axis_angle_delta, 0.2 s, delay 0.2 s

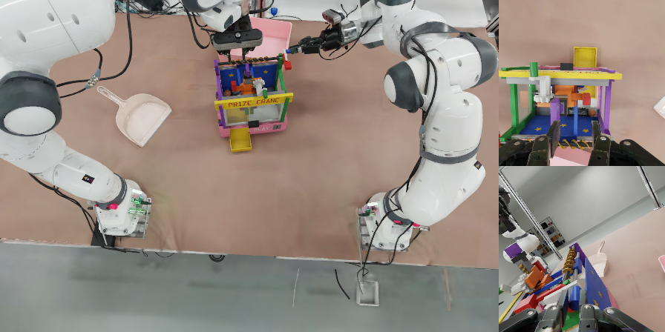R 544 -123 278, -27 95 -14, 85 17 -50, 14. L 370 78 425, 0 0 -100, -22 98 0, 36. Camera -207 10 1090, 32 1 -95, 5 -100 1

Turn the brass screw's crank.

right position: -0.9 -0.1 2.2; rotation: -0.86 -0.12 -0.49 0.7; gripper: 0.0
left position: 0.0 0.0 0.0; gripper: 3.6
